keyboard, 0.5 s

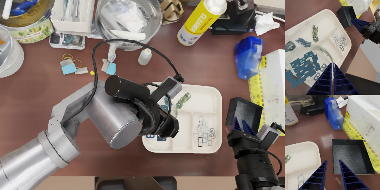R 469 638 13, 25 57 78, 95 0 -31, 30. L 211 588 10, 72 70 -1, 55 -58 -61, 6. Camera 720, 20 97 14, 98 -20 0

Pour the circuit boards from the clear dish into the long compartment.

L> d22 r6 w1 k9 q2 l1 x6
